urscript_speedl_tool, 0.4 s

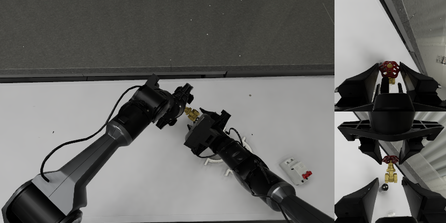R 79 594 240, -40 49 77, 58 -52 63, 54. L 28 587 284, 27 85 46, 59 -52 62, 53. Camera 726, -2 91 41, 100 2 0

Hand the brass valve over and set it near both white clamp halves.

speedl(in_tool([0.000, 0.000, 0.028, 0.00, 0.00, 0.00]), a=5) # right
rq_move(115) # right
speedl(in_tool([0.003, 0.001, -0.001, 0.00, 0.01, 0.01]), a=5) # left
rq_move(222) # left
